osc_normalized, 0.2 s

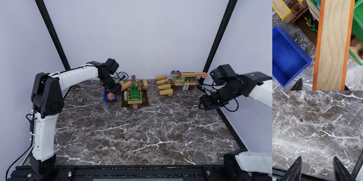R 240 -327 198, 39 11 -91, 28 -96 0, 43. L 427 137 136, 34 -20 -92, -59 -81 -4, 49. Camera -179 3 660, 76 1 -65, 0 -100 -1

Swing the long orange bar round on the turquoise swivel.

[0.000, 0.000, 0.000, 0.000, 0.000, 0.000, 0.08, 0.069, 0.065, -0.011, 0.092, -0.044, -0.174, -0.01]
